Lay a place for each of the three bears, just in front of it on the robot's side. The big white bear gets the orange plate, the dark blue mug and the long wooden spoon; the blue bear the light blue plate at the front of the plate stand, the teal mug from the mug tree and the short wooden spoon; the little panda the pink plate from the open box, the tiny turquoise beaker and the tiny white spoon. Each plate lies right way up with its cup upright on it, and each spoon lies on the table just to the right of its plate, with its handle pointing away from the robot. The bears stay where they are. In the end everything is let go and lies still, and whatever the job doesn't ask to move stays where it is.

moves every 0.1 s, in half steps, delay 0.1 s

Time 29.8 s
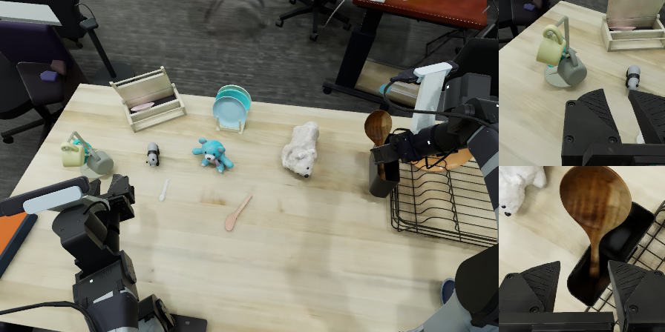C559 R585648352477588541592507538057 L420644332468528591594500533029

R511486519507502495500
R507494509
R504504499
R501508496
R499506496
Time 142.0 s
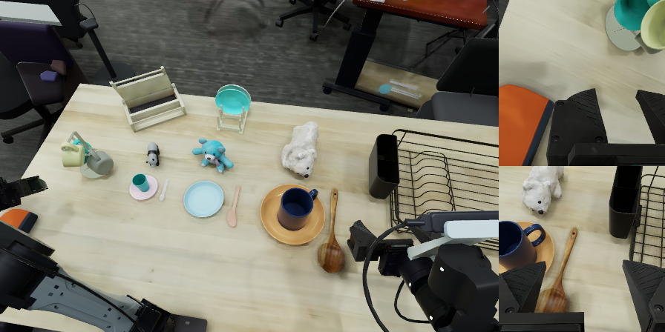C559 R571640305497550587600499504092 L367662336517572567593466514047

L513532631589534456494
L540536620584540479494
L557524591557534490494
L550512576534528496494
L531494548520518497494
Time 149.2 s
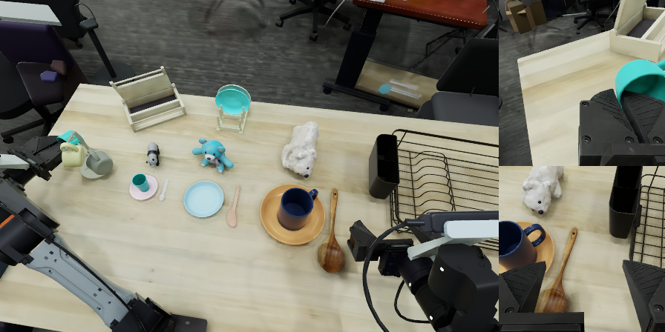C559 R571640305497550587600499504093 L368669377546509589587517453005

L490478503504492512500
L492480503503492510500
L492482503501494506500
L496484503
L500488500
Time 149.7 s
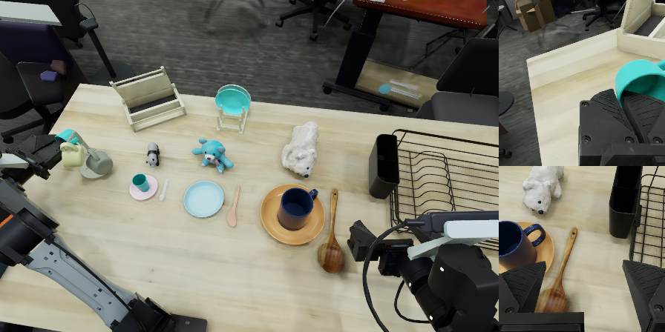C559 R571640305497550587600499504093 L366668378541511590588522457005

L504490499
L506490497
L506490497
L506492497
L506492497
L506496497
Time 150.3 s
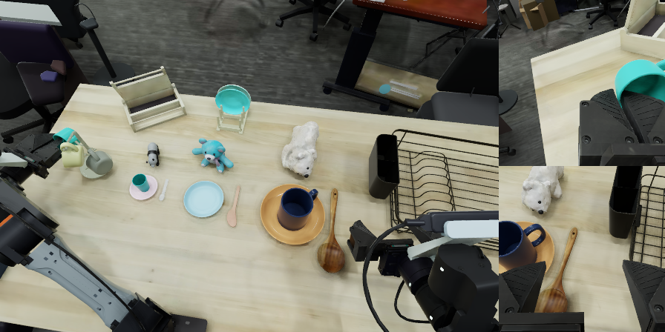C559 R571640305497550587600499504093 L365667378540511591588522458005

L506498497
L504498499
hold
hold
hold
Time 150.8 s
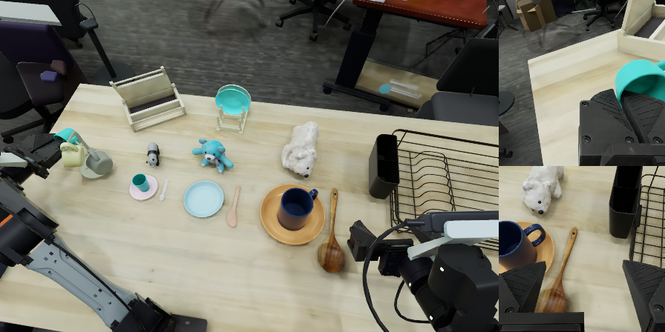C559 R571640305497550587600499504093 L366667378541511590588521457005

hold
hold
L494484503507500507500
L491468507512500515500
L489460510512500515500
L487456510510500513500
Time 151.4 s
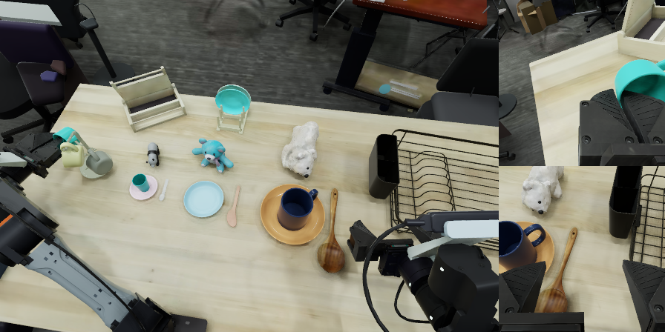C559 R571640305497550587600499504093 L366666378542510590587524457005

L480458513503500504500
L474464514495502495500
L462480501485500476500
L454510486472500457500
L455534453456492425500
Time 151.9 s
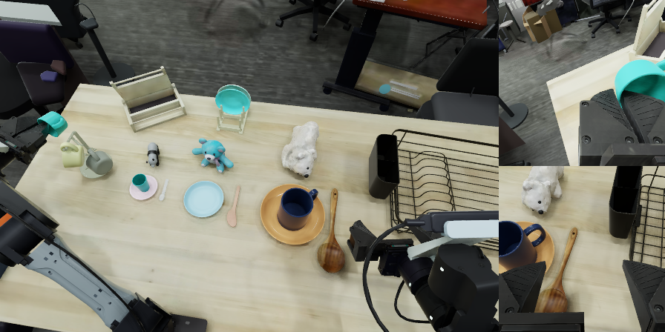C559 R571640305497550587600499504093 L362651381543508590585528457005

L455548423442486399500
L474546393436478379500
L486520381437474373500
L513500371441472373500
L531470369445470378500
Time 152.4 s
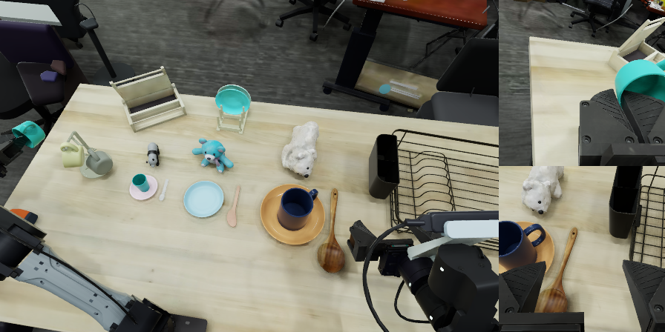C559 R571640305497550587600499504093 L354652366538513592589466468005

L559464367450468386500
L577474367451466391500
L605504377453470403500
L617528392453474418500
L636550417452484440500
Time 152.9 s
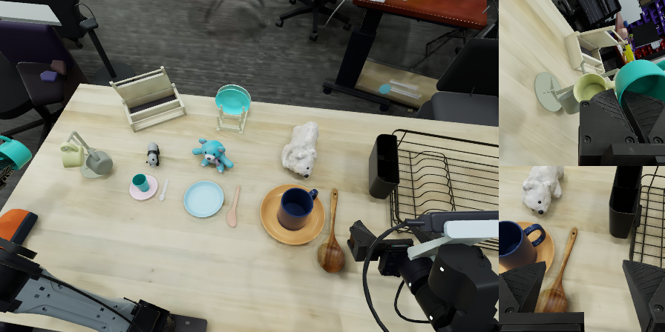C559 R571640305497550587600499504093 L367642340529518594552415501005

L651562434452494458500
L657568455452510484500
L663572466452524502500
L667576484451546525500
L670578489450562537500
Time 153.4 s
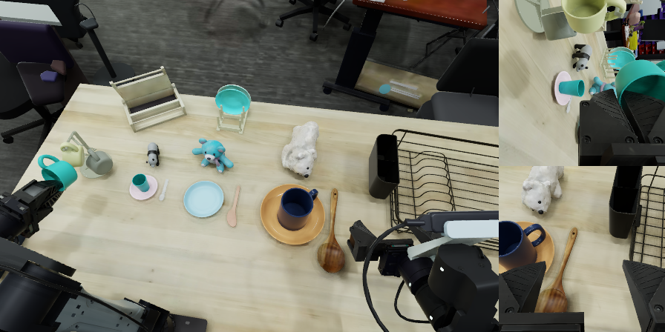C559 R571640305497550587600499504093 L397649330534538586540411524005

L658576491450578549500
L648576488447586557500
L632574489446588562500
L610564491446584568500
L588556496451570573500
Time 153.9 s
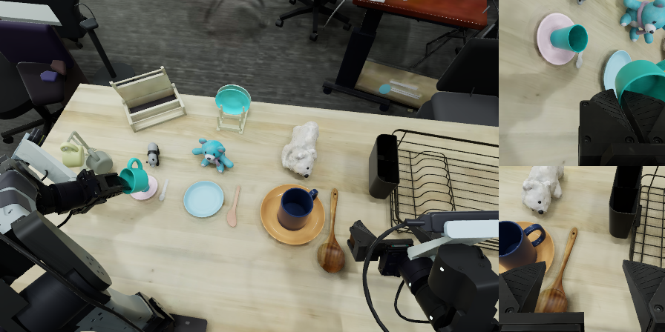C559 R571640305497550587600499504093 L430658333552572547576437512005

L573554500454558577500
L561552506458534580500
L550548515467514583500
L553550521482496579500
L556550527496486573500
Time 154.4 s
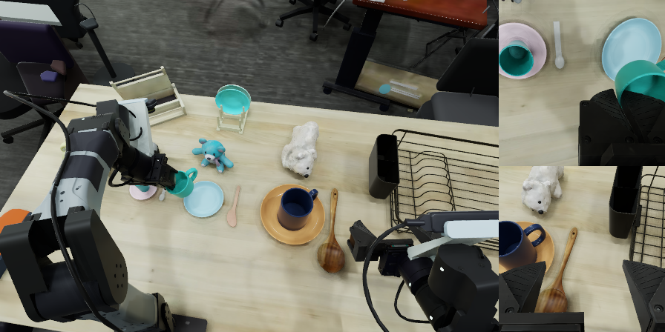C559 R571640305497550587600499504093 L454665337525596513596477484005

L536558513499486551500
L513572494494490531500
L482564486490488519500
L475548491490490515500
L480534499493494511500
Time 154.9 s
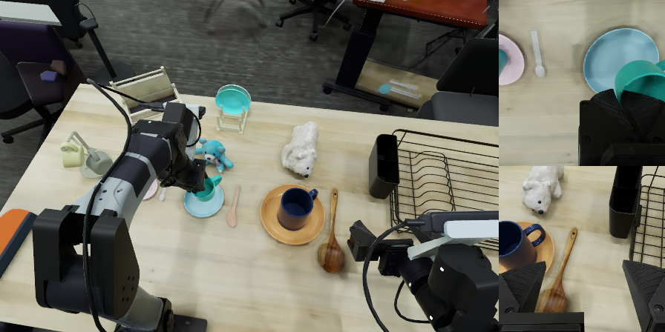C559 R571640305497550587600499504093 L465671337505599513599498483005

L482532498493496511500
L481532496491496509500
L483534492491496509500
L485530492491496509500
L491520491493498507500
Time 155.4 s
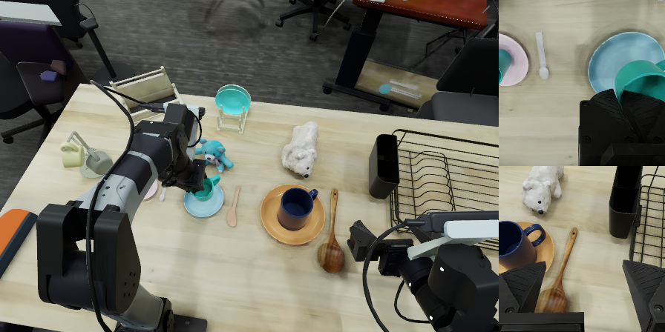C559 R571640305497550587600499504093 L464673338502599512599500485005

L494508497
hold
hold
hold
hold
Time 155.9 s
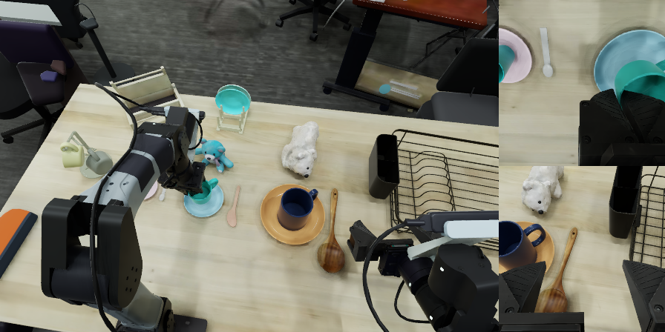C559 R571640305497550587600499504093 L462675337499599510599502486005

L503516506501500496500
L506532513503502496500
L505548507499502494500
L506554499495502495500
L504536499497502494500
L504516503
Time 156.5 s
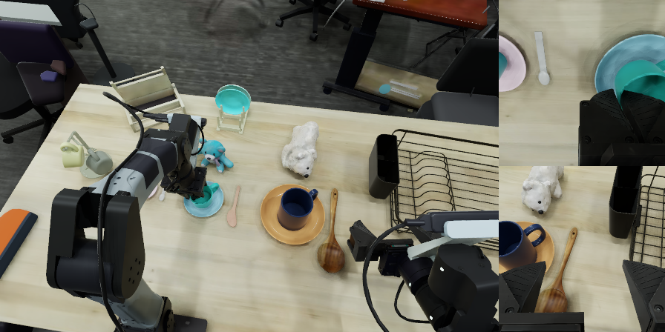C559 R571640305497550587600499504093 L462682337499600508599502486005

L505508505501502496514
L505508505501502496511
L504506503501502496507
L502504500
hold
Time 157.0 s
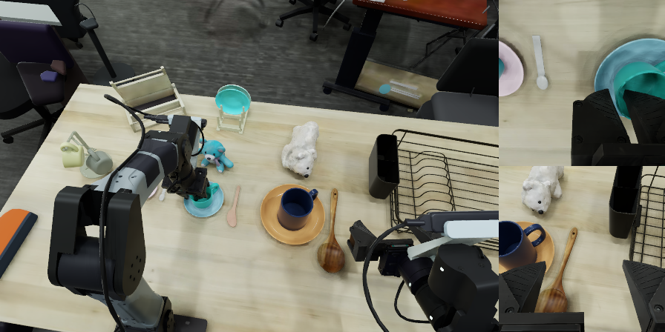C559 R571640305497550587600499504093 L463683338500600509599501486017

hold
hold
hold
hold
hold
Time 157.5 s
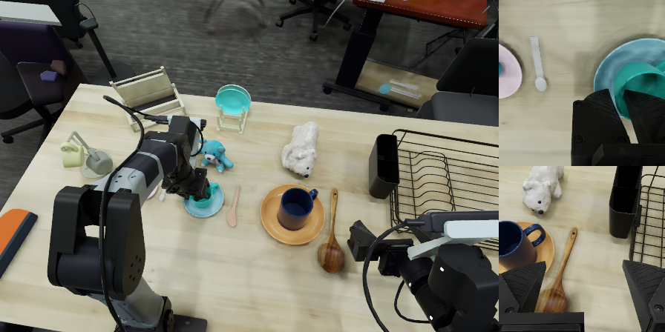C559 R571640305497550587600499504093 L463683338502600509599500485017

L498470484492500501500
L496442468486500502500
L502406482494502499500
L508380503503504496500
L500366498530504482500
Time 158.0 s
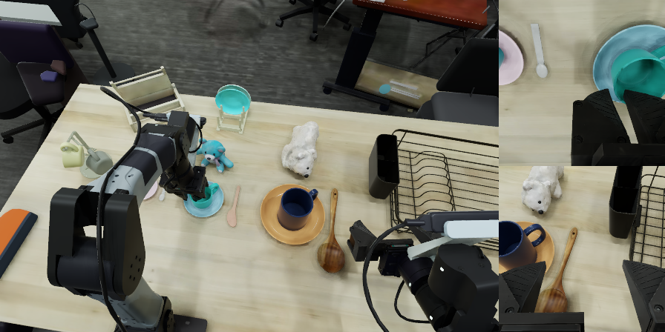C559 R571640305497550587600499504093 L463677336501600504599499484017

L488362483551506471500
L469370452565504471500
L464380444575506476500
L469396446579506487540
L469404452582506495540
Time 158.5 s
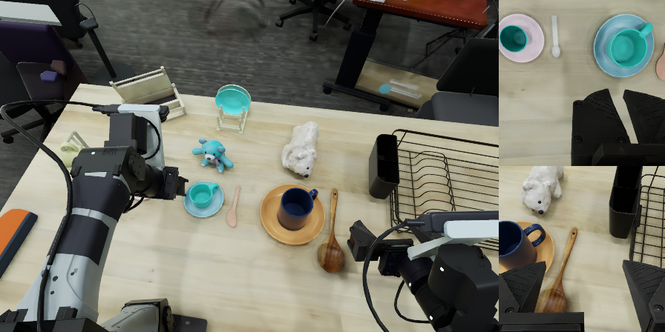C559 R571640305497550587600499504093 L456654328514592537598491485026

L473420463571502505525
L476434471560498508505
L491454491539500507500
L499470506523504505500
L504476516514506502500
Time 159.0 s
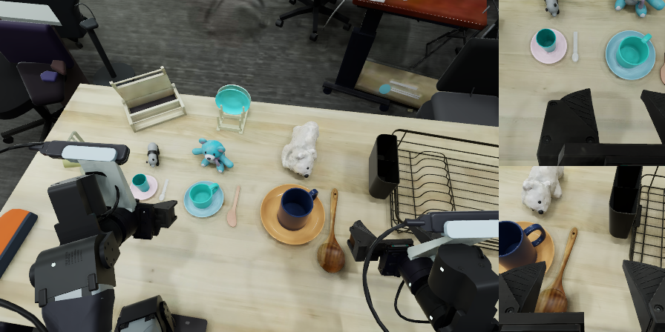C559 R571640305497550587600499504093 L449644317509573568599498488060

L502482518512504502500
L502480516512504500500
L502478514512502502500
L502482512510502501500
L501486508506502501500
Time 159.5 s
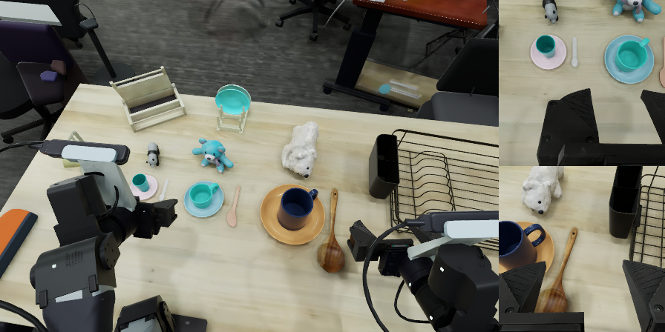C559 R571640305497550587600499504093 L449643318510571569599499486060

L503490506
L502494502
L502494500
L500496500
L500496500
hold
L500496500
L500496500
L500496500
hold
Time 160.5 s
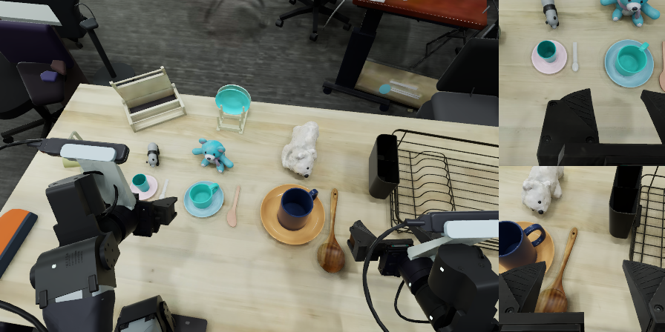C559 R571640305497550587600499504093 L449642319511570571599499486060

hold
hold
hold
hold
hold
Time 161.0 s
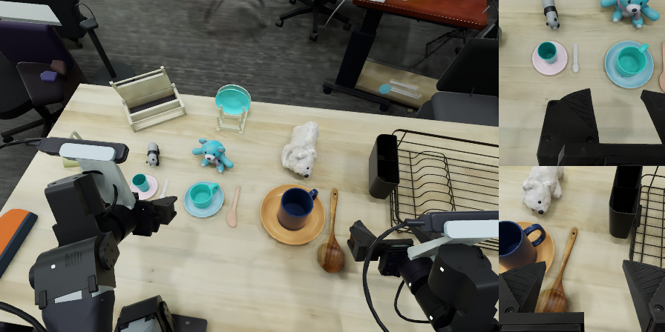C559 R571640305497550587600499504093 L449642319510570571599500486060

hold
hold
hold
hold
hold
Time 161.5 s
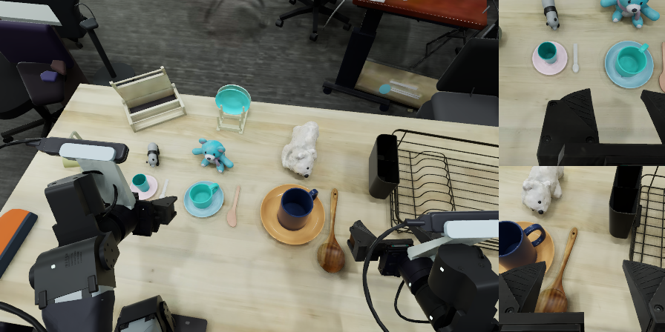C559 R571640305497550587600499504093 L449642319510570571599500486060

hold
hold
hold
hold
hold
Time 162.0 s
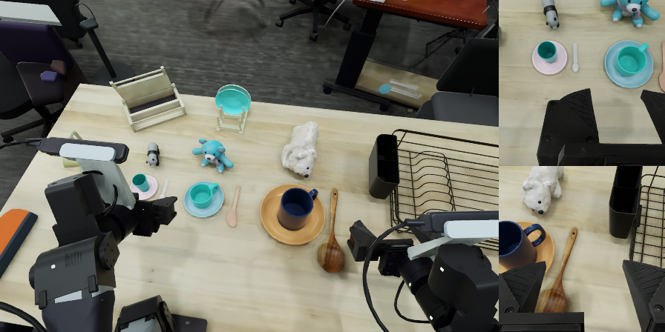C559 R571640305497550587600499504093 L449642319510570571599500486060

done
